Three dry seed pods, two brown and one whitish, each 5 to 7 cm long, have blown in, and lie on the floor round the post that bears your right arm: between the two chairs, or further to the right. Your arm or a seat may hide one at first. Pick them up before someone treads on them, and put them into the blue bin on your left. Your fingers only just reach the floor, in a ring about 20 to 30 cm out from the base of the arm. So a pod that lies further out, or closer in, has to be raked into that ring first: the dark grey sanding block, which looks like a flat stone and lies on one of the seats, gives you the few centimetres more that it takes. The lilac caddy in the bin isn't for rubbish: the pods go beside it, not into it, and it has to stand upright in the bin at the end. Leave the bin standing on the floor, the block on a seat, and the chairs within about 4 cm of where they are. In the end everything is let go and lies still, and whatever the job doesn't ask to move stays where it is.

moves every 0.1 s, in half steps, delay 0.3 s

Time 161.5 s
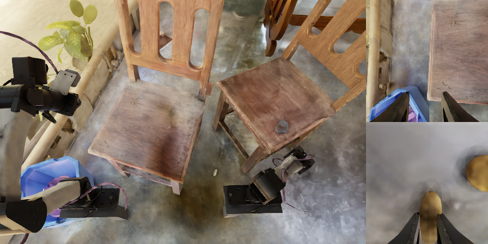C562 R618841320502600505476505403015 L411648350505583555596511474030

R563436520502508494500
R574446530505508490500
R568460532507504490500
R556474529505504490500
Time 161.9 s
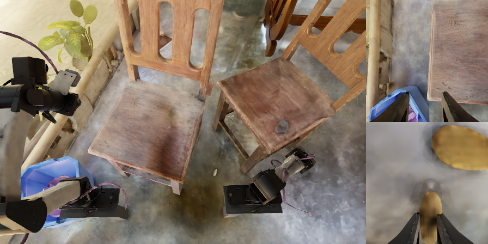C562 R612837316496600501474500403015 L411648350505583555596511474030

R545478523504502492500
R545478523504502494500
R545478523504502492500
R543480522504502492500
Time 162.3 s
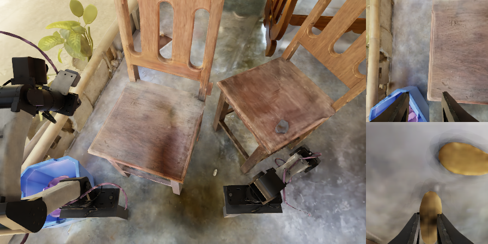C562 R615835317498600502473501404015 L411648350505583555596511474030

R535484518502502494500
R518492509
hold
R490504493
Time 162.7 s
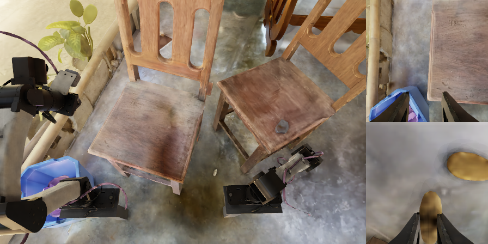C562 R621832320501600504473504404015 L411648350505583555596511474030

R492504494
R492504496
R492504494
R492504494
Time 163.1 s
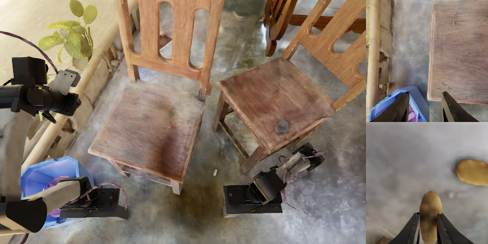C562 R621832320501600504473504404015 L411648350505583555596511474030

R492504496
R494504496
R494502496
R494502496
R494502496
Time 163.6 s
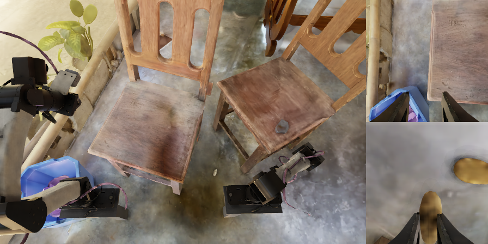C562 R621832320501600504472504404015 L411648350505583555596511474030

R494502498
R494502498
R494502498
R496502498
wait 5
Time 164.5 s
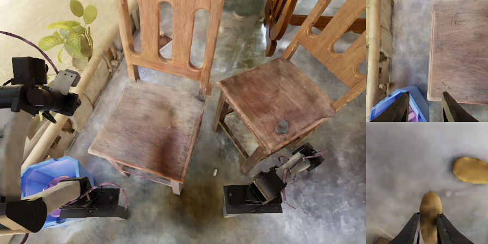C562 R621832320500600503472503404015 L411648350505583555596511474030

R502484500502502500500
R502468498
R506438498504508500500
R528412508506512496500
R553424525511510491500
R568422536515510487500
R554420529515510489500
